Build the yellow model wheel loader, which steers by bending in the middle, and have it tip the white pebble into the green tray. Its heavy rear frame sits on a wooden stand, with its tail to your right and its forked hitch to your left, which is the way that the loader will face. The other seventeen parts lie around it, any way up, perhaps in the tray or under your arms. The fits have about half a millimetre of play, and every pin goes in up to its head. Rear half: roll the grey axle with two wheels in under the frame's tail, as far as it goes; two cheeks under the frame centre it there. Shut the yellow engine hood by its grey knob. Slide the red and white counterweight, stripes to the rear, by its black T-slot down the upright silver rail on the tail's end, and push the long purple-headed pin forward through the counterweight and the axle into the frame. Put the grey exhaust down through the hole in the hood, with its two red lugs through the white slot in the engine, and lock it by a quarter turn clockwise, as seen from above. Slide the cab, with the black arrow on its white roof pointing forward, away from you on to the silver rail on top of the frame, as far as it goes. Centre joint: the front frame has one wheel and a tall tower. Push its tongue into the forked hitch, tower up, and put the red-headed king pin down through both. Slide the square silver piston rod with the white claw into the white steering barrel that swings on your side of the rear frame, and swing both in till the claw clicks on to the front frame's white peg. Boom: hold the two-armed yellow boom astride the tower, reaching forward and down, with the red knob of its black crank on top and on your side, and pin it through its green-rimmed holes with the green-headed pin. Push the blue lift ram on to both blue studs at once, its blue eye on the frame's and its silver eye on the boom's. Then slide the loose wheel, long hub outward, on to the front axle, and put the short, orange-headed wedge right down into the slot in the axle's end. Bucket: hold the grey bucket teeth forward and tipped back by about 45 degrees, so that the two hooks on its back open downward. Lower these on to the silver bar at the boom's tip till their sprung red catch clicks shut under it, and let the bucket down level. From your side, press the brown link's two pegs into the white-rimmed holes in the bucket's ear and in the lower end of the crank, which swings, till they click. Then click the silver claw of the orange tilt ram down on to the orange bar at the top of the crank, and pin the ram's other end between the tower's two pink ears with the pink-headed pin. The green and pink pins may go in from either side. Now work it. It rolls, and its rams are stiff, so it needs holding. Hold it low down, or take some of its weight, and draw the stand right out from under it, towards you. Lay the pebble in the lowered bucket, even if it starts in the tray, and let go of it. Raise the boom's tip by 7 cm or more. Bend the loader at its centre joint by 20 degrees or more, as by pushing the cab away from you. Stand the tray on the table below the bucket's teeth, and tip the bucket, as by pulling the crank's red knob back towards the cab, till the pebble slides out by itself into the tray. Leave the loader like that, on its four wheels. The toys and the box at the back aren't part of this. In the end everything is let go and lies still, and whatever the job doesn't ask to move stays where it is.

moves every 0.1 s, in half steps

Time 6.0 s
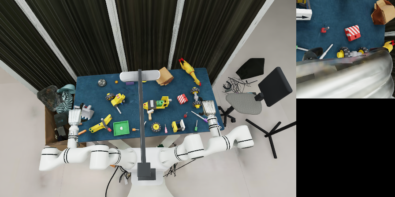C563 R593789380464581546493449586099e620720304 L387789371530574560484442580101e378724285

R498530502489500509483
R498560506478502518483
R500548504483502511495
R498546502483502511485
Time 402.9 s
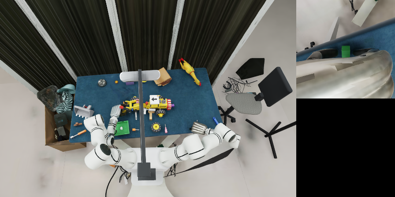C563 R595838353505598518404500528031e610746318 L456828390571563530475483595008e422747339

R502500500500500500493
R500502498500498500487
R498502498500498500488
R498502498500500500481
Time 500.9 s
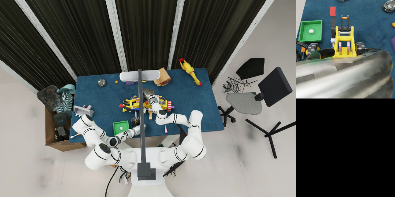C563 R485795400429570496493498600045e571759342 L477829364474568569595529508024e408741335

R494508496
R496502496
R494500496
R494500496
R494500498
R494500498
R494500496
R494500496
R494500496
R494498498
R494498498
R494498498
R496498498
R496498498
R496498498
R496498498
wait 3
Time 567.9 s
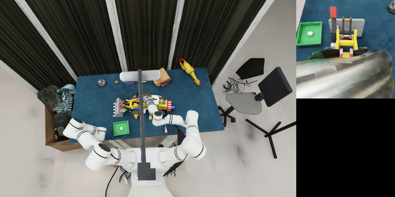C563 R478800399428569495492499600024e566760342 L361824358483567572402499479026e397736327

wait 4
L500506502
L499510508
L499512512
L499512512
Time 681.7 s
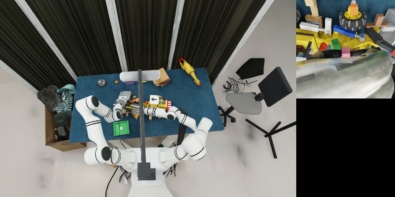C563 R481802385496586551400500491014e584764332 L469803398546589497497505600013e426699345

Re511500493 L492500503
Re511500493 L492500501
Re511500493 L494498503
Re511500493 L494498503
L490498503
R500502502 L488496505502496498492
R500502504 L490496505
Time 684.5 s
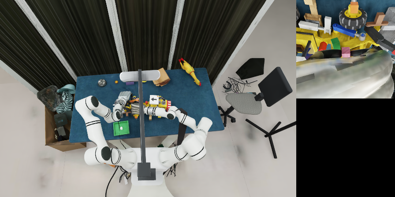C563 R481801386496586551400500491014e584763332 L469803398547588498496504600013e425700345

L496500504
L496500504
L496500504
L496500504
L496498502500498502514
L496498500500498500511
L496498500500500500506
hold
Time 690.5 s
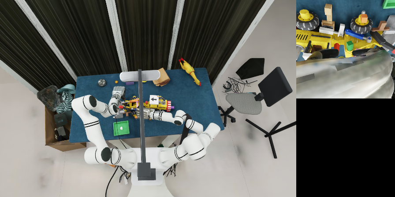C563 R490794375496586552400500492028e594764323 L455796404533595498494504600011e426689341

L490502503
L496500502
hold
L502502496
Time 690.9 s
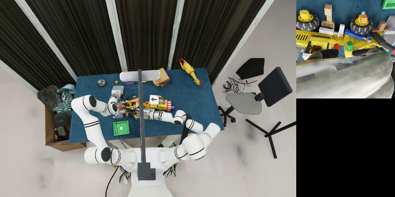C563 R490794375496586551400500492028e593764323 L454796404532595497494505600010e426689341

L502502496
L504502496
L504504496
L504504496
L504504496
L504504496
L504502496
L502502496
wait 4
L501506484499500508500
L500510472499500512500
L501510470499500510500
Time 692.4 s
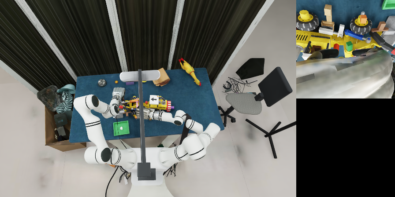C563 R490794375496586551400500491028e593764323 L454798401527596497494505600010e429689342

L496510480499500508493
L497510484499500508493
L499510486500500506500
L501508488500500506500
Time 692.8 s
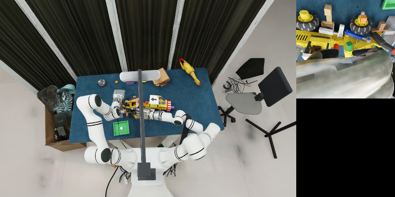C563 R490794375496586551400500491028e593764323 L453799397522598496494505600000e432689343

L499504494
L500508498
L498514498
L498514500
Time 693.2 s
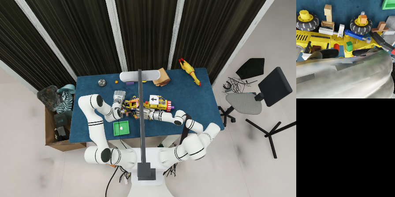C563 R490794375496586551400500491028e593764323 L453802396521598496494506600000e433691343

L498506502
hold
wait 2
L500502502
L500506502
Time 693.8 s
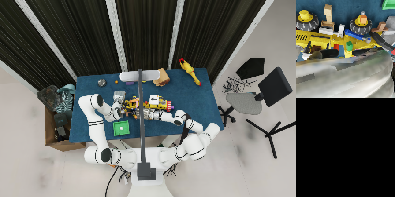C563 R490794375496586551400500491028e593764323 L453802397521598496494505600000e433692344

L500506500
L500506500
L500508500
L500508500
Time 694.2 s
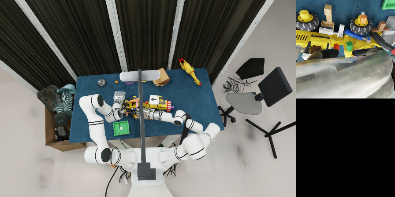C563 R490794375496586551400500491028e593764323 L453804396521598496494505600000e434693344

L500508502
L500506502
L500500500
L500500500
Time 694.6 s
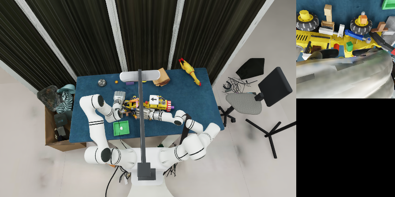C563 R490794375496586551400500491028e593764323 L453804397521598497494505600000e434694345

hold
L500498498
hold
hold
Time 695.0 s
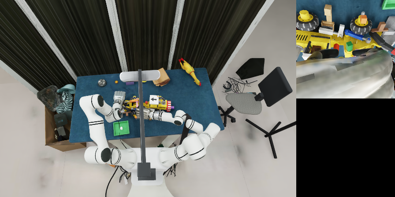C563 R490794375496586551400500491028e593764323 L453804397521598496494505600000e433694345

hold
L500502498
L498504498
L498504498
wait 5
L500504498
L500506496
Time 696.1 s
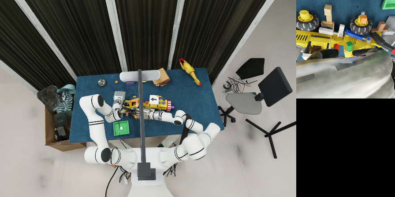C563 R490794375496586551400500491028e593764323 L453804397521598497494505600000e433694345

L500506496
L500506496
L502504496
L502504496
L500504496
L500504496
L502504496
L502504496
L502504496
L502504496
L500506494
L500510494
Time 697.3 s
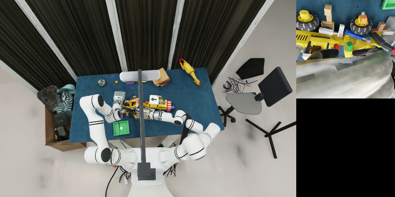C563 R490794375496586551400500491028e593764323 L453805397520598497494504600000e433694345

L502508494
L502508494
L502508494
L503508492
L503508492
L503508492
L503508492
L503508492
L503508492
L503508492
L500492494498500500514
L496476496498500500508
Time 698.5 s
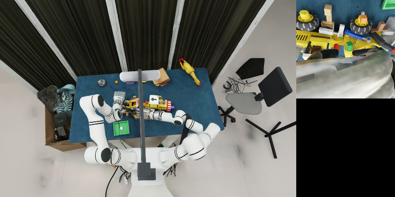C563 R490794375496586551400500491028e593764323 L453804396520598497494505600002e433693344

L494464501498500500507
L493456509502500500508
L495456510502500500512
L495458508500500500511
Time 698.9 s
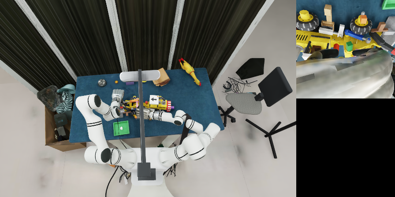C563 R490794375496586551400500491028e593764323 L451796397520598496494505600011e432687341

L498474506500500498506
L502490504
L502498500
L502496502
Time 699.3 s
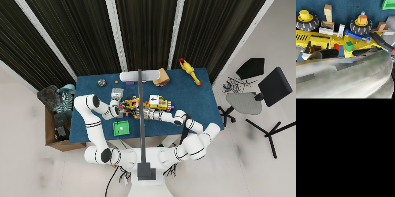C563 R490794375496586551400500491028e593764323 L451794397521598496494505600012e431684340

L502496502
L502496502
L502496502
L502496502
L502498502
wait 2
R510514501492502499500 L532496503503502492525
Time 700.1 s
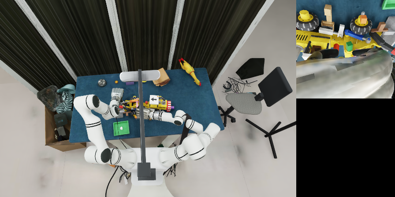C563 R490795375496586550400500492028e594763323 L452794398522598497494505600018e431684340

R518530503484504501500 L562496505503504482525
R520530506484504501500 L562498503501506484513
R516528503484504501505 L558498505501506484525
R518530503482504499505 L566496505502506480524
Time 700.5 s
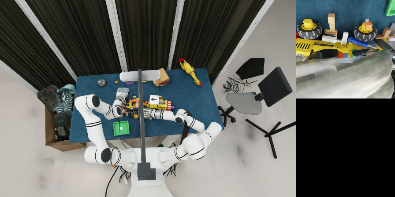C563 R494800376497592540400499494029e595761324 L465793399534594497498504600048e431687341

R518528501484504499500 L558498503501504482513
R516528501484504499505 L560496503501504482523
R518532501482506500505 L566496505503506482522
R518528501486504499500 L560496507503506484512
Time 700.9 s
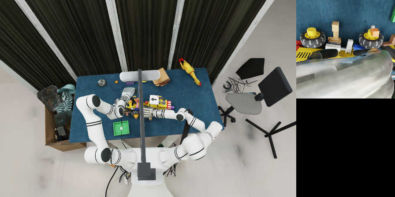C563 R497806376499596529400499497031e596761324 L478792399546589497502503600071e431690343

R518526501484504501500 L558498505501504482516
R520528502482506500500 L566496505502504480515
R516524499484506501500 L560496503503504484508
R516524499484504499505 L560496505503504482509e495538512
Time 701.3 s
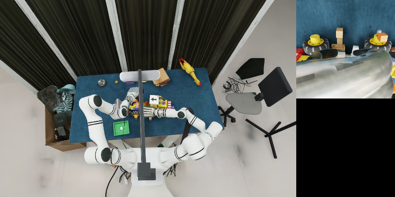C563 R501812376499598518400499501032e596761324 L490791400557582496505501600085e431696345

R518526500482504499505 L566496507504506480508e493544513
R516522501486504499500 L558498505501504482505
R512524499486504501500 L552512502501502488500
R510526499488502501500 L546522502500502494500
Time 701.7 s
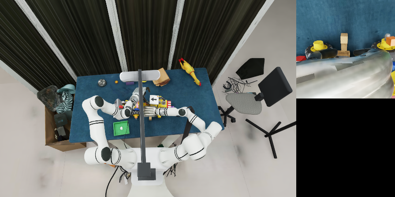C563 R504817376500600508400500503033e595761324 L502793401566575496508499600088e432704347

R508524497490502501500 L542524500500502496500
R506518499492502499500 L534516501502500496500
R506520500494502500500 L518508500
R504522500 L506502500
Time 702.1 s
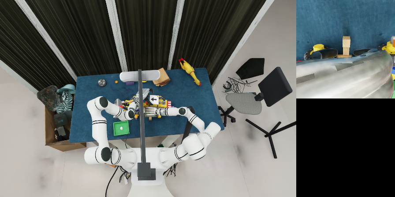C563 R505821376501600503400500504033e593763324 L507796400567574496508499600088e436708349

R502520498496502500500 L502498504
R504516498
R502516498496500500500
R502516498
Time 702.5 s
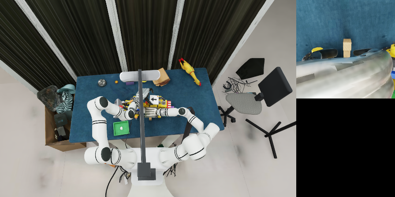C563 R506825376501600501400501505033e592764324 L507795401567574496508498600088e436708349

R502514500
R500512500498502502500
R502508498
R502502500
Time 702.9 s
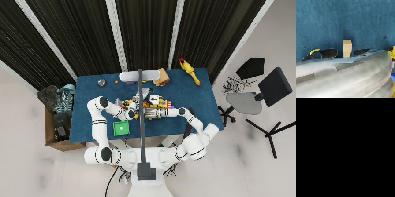C563 R506827376500600500400500505033e591766323 L507795401567574496508498600088e436708349

hold
hold
R500506500
R500512500
R498514500
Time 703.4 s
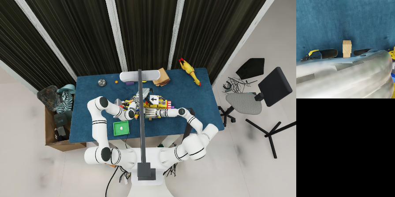C563 R506828376500600500400500505033e591766323 L507795401567574496508498600088e436708349

R498516498
R500512498
R500512498
R500514500
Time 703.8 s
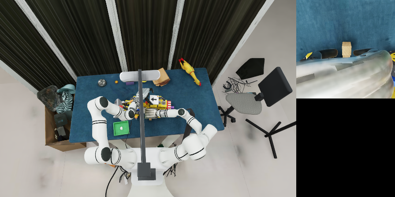C563 R505831376500600500400500505033e589767322 L507795401567574496508498600088e436708349

R498514498
R498512498
R500514500e500498504
R502516500e502496504
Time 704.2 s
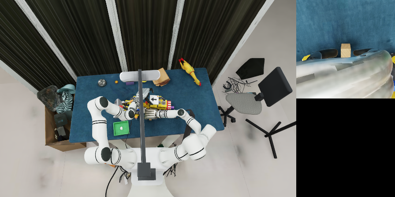C563 R505833376500600500400500505033e588768322 L507795401567574496508498600088e436708349

R502510500
R502504500
hold
hold
hold
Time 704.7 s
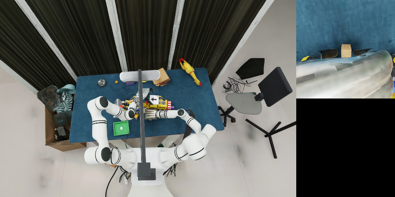C563 R505834376500600500400500506033e588768323 L507795401567574496508498600088e436708349

R500502500500500498463
R500502500500500498463
R502500500502500498487
R502500500502500500486
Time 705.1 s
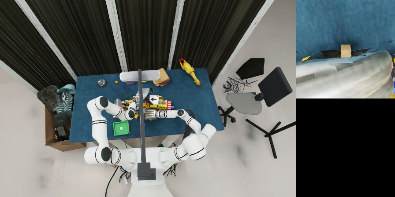C563 R505834375500600500400500506019e588768323 L507795401567574496508498600088e436708349

R502500500500500500486
hold
hold
hold
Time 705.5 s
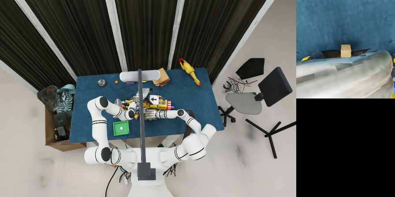C563 R505834375500600500400500506019e589768323 L507795401567574496508498600088e436708349

hold
L504504500
L508510501
L510512499498502498500
L508510499
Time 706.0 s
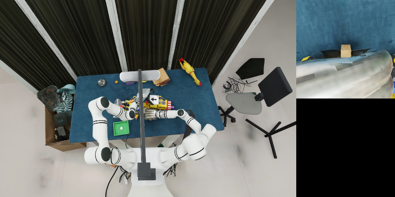C563 R505834375500600500400500506019e589768323 L509797401568574496508498600089e437710349

L508510499
L510512499
L510512499
L510510499
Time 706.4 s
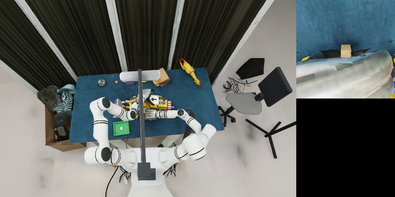C563 R505834375500600500400500506019e589768323 L510799401568573495509499600089e438712349

L510510497
L506506499
hold
hold
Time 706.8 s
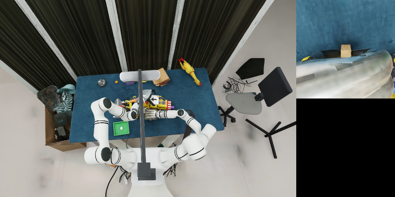C563 R505834375500600500400501506019e589768323 L511800401568573495509499600089e439713350

hold
hold
L500500500500500500460
L500500500500500500460
L500498502500500500460
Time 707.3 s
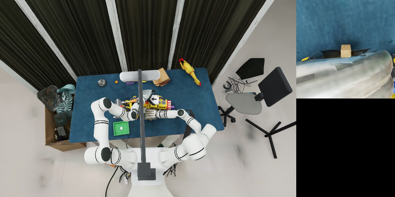C563 R505834375501600500400501506019e589768323 L512800400568573495509499600073e439713350

L498498502500500500460
L498500502500500500460
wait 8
L498496502
L498492502
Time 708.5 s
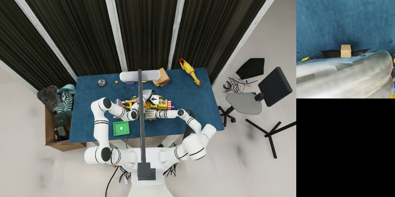C563 R505834375501600500400501506019e589768323 L512800400568573494509499600074e439713349

L498490502
L498488502
L500486502
L502484502
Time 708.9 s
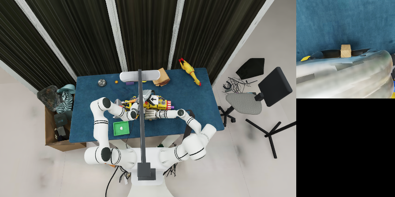C563 R505834375501600500400501506019e589768323 L511800399567574493509500600074e439712349

L504482504
L503480506
L503480508
L505482510
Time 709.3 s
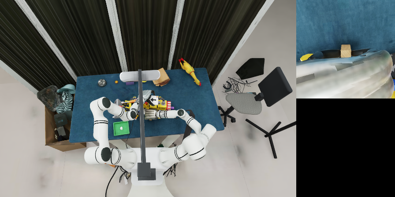C563 R505834375501600500400501506019e589768323 L511800399567574492509502600074e438711349

L505482510
L505482510506498499490
L505482510506498499490
L505482512
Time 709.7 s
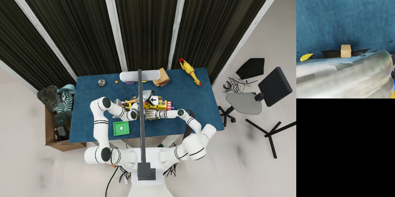C563 R505834375501600500400501506019e589768323 L511800398567574493509501600074e439711349

L505482512
L505482512
R499500494 L505482512
R497500490 L505482512
R497500488 L505482512
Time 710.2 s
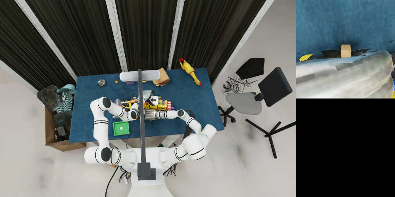C563 R505834375501600500400501507019e589768322 L511800398567574493509501600074e439711349

R497500484 L503484512
R498500482 L503486510
R499500484 L503486510
R499502484 L503486510
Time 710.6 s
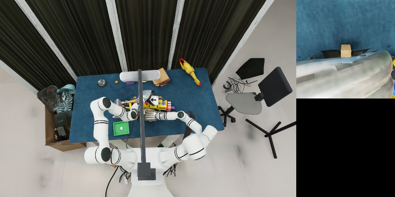C563 R505834372500600500400500506019e590768321 L511800398567574493509501600074e439711349

R497502484 L503486510
R497500486 L503486510
R499500484e510492501 L503486508
R501502484e512492499 L503490506
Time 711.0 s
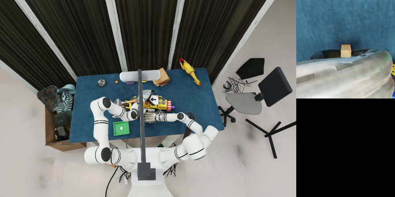C563 R504834369500600500400500506019e592767320 L511799399567574494509500600074e439711349

R501502490 L504492504
R499502488 L504492504
R501502486 L504492504
R501502488 L504492504
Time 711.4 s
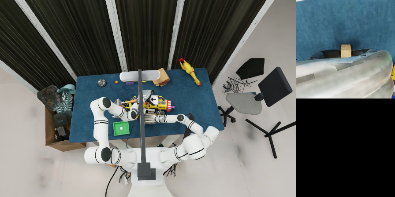C563 R504834367500600500400500506019e593767319 L511799399567574494509500600074e439711349

R501502488 L504492504
R501502484 L504492504
R501502486 L502494504
R501502488 L502494504
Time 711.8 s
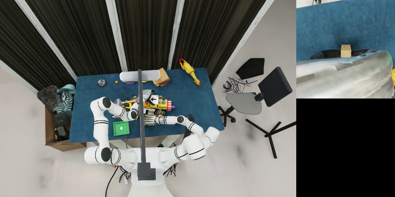C563 R504834364500600500400500506019e594767317 L511799399567574494508500600074e439711349

R501500486 L502494504
R501502488 L502494504
R501502488 L502496502
R501502486 L502496502
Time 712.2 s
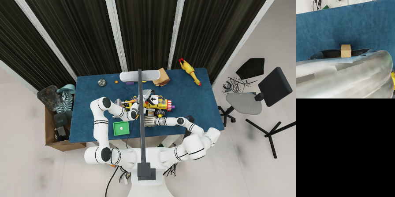C563 R503834361500600500400500506019e595767316 L511798399567574494508500600074e439711349

R501502488 L502496502
R503502488 L502496502
R501500486 L502496502
R501500488 L502496502
